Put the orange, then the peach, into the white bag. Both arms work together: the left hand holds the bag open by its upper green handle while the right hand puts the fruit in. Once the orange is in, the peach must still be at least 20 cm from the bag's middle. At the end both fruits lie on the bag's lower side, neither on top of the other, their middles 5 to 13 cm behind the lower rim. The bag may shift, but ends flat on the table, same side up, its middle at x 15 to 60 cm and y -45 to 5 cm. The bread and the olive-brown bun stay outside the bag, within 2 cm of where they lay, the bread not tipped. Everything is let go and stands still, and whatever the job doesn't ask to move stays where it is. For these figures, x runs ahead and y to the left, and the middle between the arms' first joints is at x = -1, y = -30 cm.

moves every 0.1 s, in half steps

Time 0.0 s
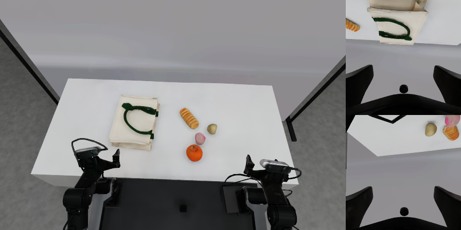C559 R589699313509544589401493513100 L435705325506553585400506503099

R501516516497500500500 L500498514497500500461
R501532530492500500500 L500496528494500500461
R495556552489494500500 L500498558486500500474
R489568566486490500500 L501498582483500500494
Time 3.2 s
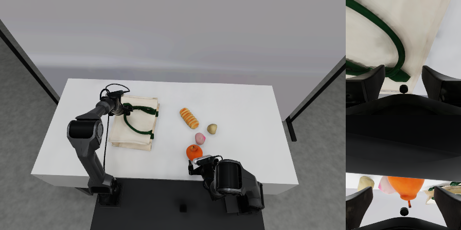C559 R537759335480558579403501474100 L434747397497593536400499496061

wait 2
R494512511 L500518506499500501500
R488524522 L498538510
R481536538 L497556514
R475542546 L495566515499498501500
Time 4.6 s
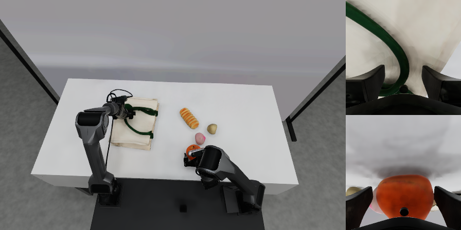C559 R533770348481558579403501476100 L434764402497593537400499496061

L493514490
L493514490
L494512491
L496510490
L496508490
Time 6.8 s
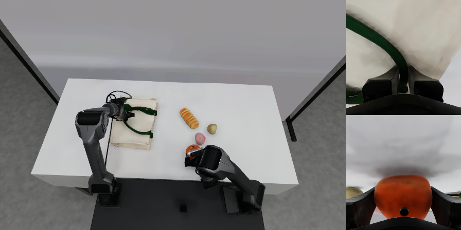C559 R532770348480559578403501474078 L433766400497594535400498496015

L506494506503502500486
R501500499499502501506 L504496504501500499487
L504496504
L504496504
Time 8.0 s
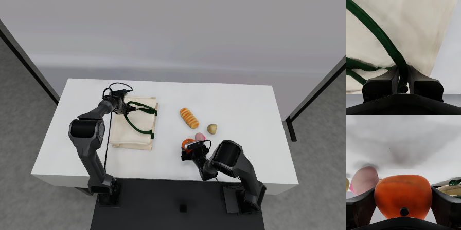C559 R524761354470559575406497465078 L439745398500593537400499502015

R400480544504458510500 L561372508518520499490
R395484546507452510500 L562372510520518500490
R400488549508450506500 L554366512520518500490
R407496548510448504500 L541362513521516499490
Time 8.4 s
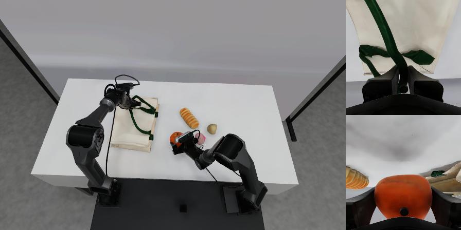C559 R508758363450555567418494444078 L448729397504591541401499511015

R426500544507452502500 L524356513521514499490
R441502540508456500500 L515354513520514498490
R457504533509462497500 L510364510518512499490
R467504529509468497500 L506374509516510499490
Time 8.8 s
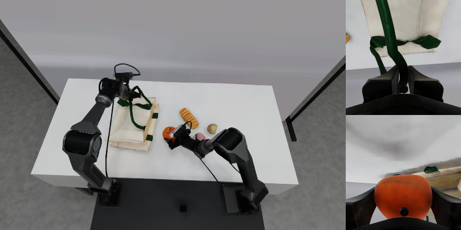C559 R500758371436552557432497427078 L451711399507589545401500516015

R477506522507474496500 L504398507514508500490
R484506518506480497500 L501414507514506500490
R490506510503486497500 L501436507513504499490
R493506504501492499500 L501452507513504499490
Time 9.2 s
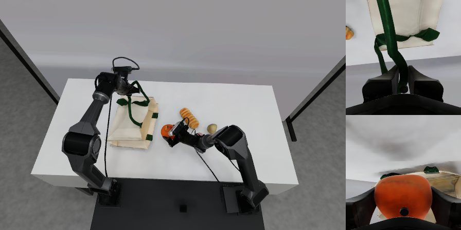C559 R498758374432551552439500421078 L451703399507589545402499517015

R494504500 L501460507513504499490
R496504499 L500462508513504499490
R496504499 L500462508513502499490
R496504499 L500464508513502499490
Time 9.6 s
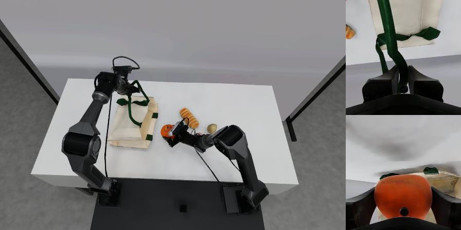C559 R498759374432552552440500420078 L451702399508588546402500518015

R497502500 L498468507511502500490
L498480507508502500490
L498488507
L500496506
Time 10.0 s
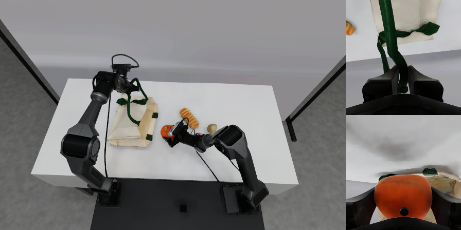C559 R497759374431552551441500420078 L451699399509587549402499519015

L499498504
hold
hold
hold
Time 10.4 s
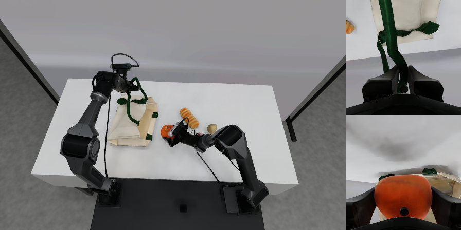C559 R497759374431552551441500420078 L451698400509586550402499519015

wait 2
R486498514499496501500
R471498528500494503500
R445498556499490501500
R431502575497486500500
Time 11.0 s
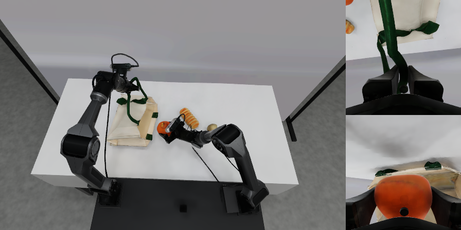C559 R490757381427548549444499417078 L451698400509586550402499519015

R418510582497484497500
R412516579497484494500
R411526564496488493500
R413530554496490493500
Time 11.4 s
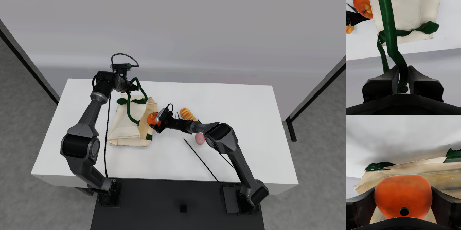C559 R476759395423548542451498413078 L451698400509586550402499519015

R420532541497494494500
R424532534497496494500
R436532529499498493500
R443528530
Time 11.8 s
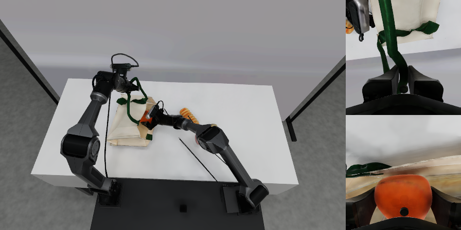C559 R463764401422550538455498411078 L451698400509586550402499519015

R459522523501504496500
R471516522503508497500
R487512515503506497500
R494510508501506496500
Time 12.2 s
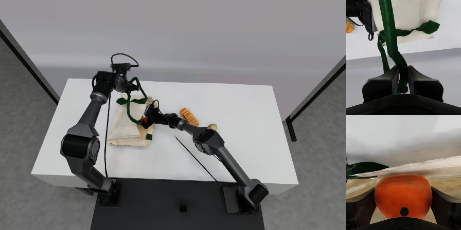C559 R458766403422549539455499411078 L451698400509586551402499519015

R501510504499506496500
R503508503501506496500
R501508504501504496500
R501508504
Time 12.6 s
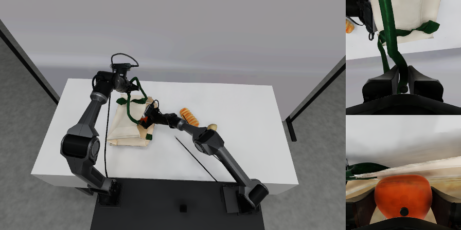C559 R458766403422549539454499411078 L451698400509586551402499519015

R501506501
R501504501
R501504501
R503504500
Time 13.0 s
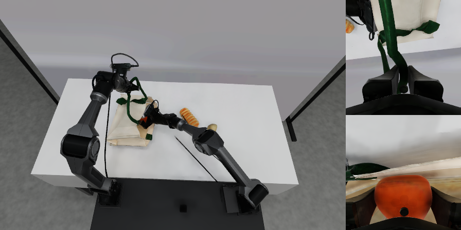C559 R458766404423550540454499411078 L451698400509586551402499519015

R503504500
R503504500
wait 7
R501502499500500500515
R501502499500500500515
R500500500499500501509
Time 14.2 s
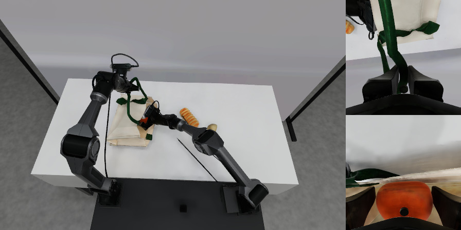C559 R459768404425552541453500412091 L451698400509586550402499519015

R494490500
R493486501
R493488501
R506484492
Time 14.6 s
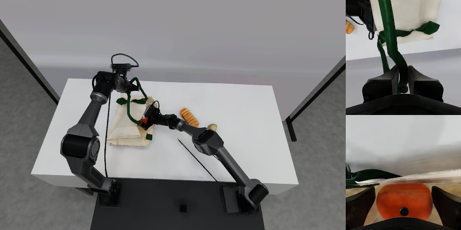C559 R459768404425551541452500412091 L451698400509586550402499519015

R519482482499496501500
R546474470
R564462466
R581456460501502504500
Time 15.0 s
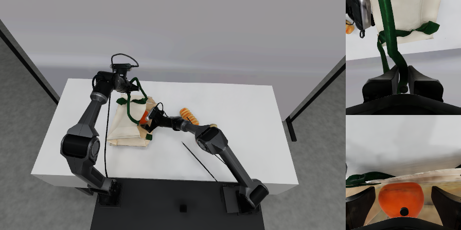C559 R467766398425553539453498412091 L451698400509586550402499519015

R591454456503506506500
R606452448503514503500
R614448443504520501500
R610440444504526499500
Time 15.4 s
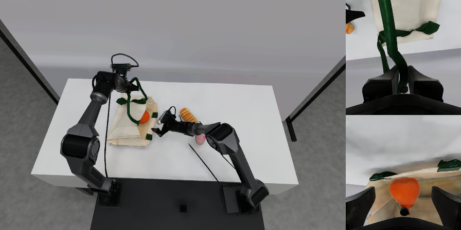C559 R484760388428554544446497416091 L451698400509586550402499519015

R600434448504532499500
R589440434499538501500
R583450414496544507500
R591468404494548508500
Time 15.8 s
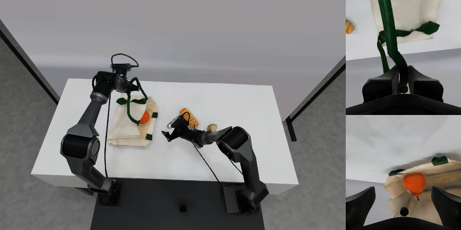C559 R500752376440556557429495430091 L451698400509586550402499519015

R603482406498550507500
R619496421501552501500
R630504433504554496500
R632516444504552493500
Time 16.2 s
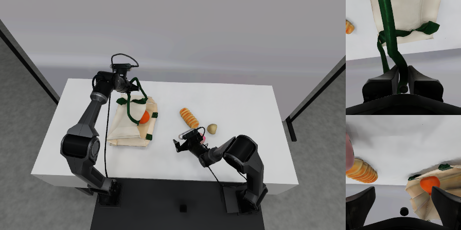C559 R516752363456557569414494450091 L451698400509586550402499519015

R634524448504550490500
R618528458504544493500
R605530465506540494500
R585526473507534496500
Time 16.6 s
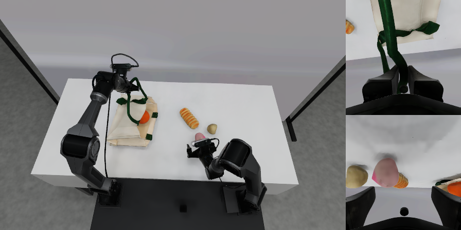C559 R536757354479557579403499476091 L451698400509586550402499519015

R571520479509526497500
R545508487507516499500
R524502493504508499500
R513500496
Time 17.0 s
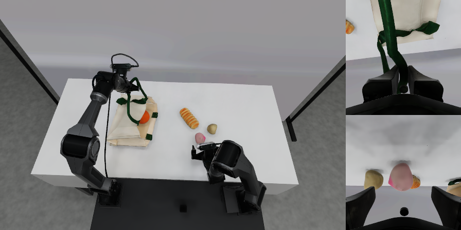C559 R542759353487555583401499485091 L451698400509586550402499519015

R510500496
R509502497
R507502496
R507500496
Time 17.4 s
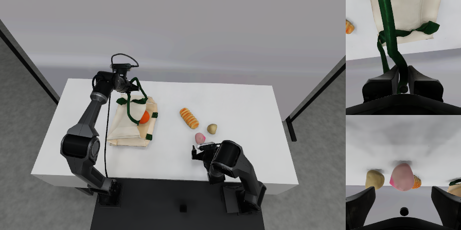C559 R542759353487555583401499485091 L451698400509586550402499519015

R506500497
hold
hold
hold
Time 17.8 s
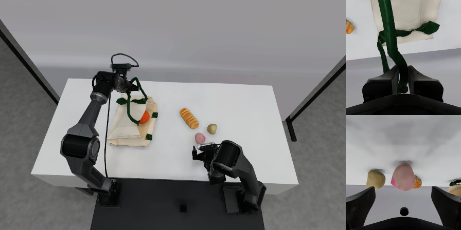C559 R543759352488554583401500485091 L451698400509586550402499519015

hold
R498510516500500500495
R497520531500498500495
R492532549
R482538565
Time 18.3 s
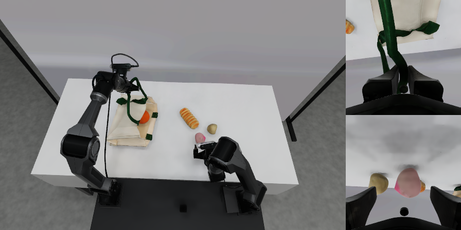C559 R545762355490555583401503486088 L451698400509586550402499519015

R476536567501496504500
R478534566
R481526555
R482522545
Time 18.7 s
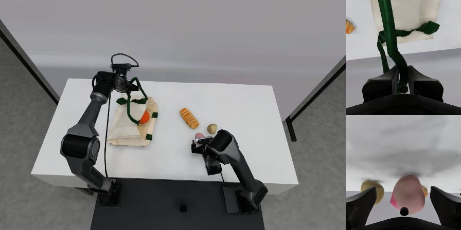C559 R543769365489556582401501486088 L451698400509586550402499519015

R485510528
R488504517
R490498510
R490498510
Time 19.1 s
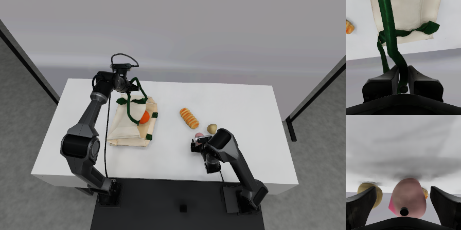C559 R543771367489556582401501486088 L451698400509586550402499519015

R490496510
R490496510
R491498506
R494500503
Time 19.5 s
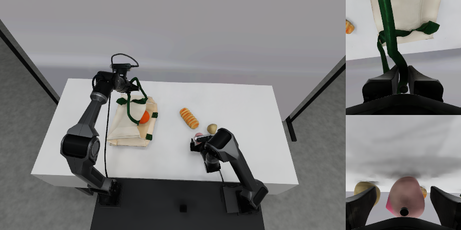C559 R542770368487555583401501485088 L451698400509586550402499519015

hold
hold
hold
hold
R501500499500500500460
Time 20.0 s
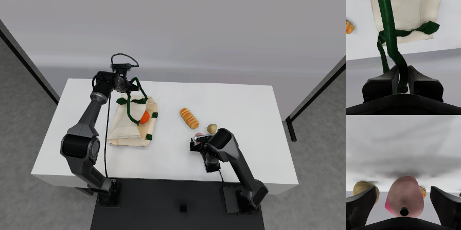C559 R541770368487555583401501484081 L451698400509586550402499519015

R501500499500500500460
R501500499500500500463
R501500499500500500482
R500500500500500500492
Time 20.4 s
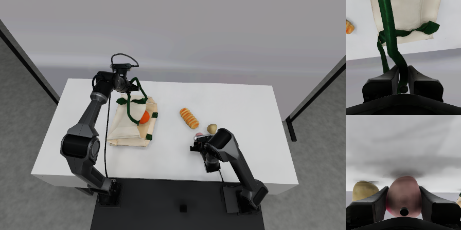C559 R541770368487555583401501484046 L451698400509586550402499519015

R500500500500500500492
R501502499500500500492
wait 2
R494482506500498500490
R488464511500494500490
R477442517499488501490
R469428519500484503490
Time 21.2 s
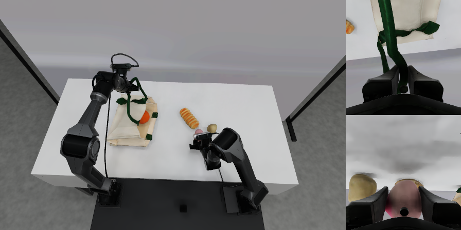C559 R540765370484555582402500481043 L451698400509586550402499519015

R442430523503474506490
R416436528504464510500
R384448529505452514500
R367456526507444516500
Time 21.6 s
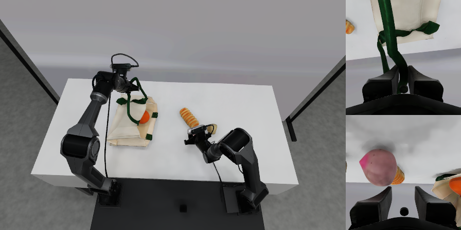C559 R526757374465553578408496461037 L451698400509586550402499519015

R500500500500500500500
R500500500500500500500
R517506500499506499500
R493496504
